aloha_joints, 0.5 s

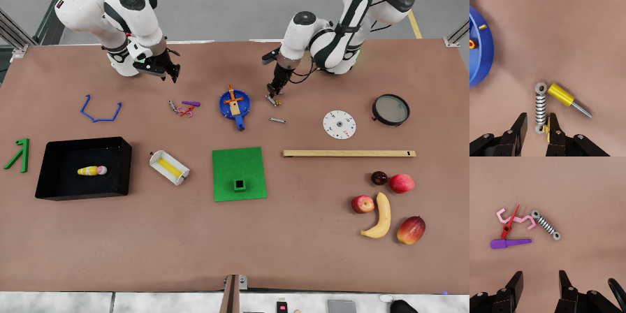R joints 55 -29 -2 -170 0 141 68, 179 -273 149, -3 -1 -100, -23 -97 2, 47. L joints -43 0 -13 -166 22 175 64, 196 195 61, 10 -14 -99, -63 76 -17, 30. Camera 819 26 939, -33 -2 -94, 0 100 -2
[-0.745, -0.004, -0.226, -2.899, 0.379, 3.063, 1.115, 0.33, 0.962, -0.498, -0.043, -2.961, 0.002, 2.464, 1.178, 0.52]

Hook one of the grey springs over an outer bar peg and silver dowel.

[-0.745, -0.004, -0.226, -2.899, 0.379, 3.063, 1.116, 0.32, 0.954, -0.542, -0.026, -2.999, -0.013, 2.482, 1.201, 0.53]
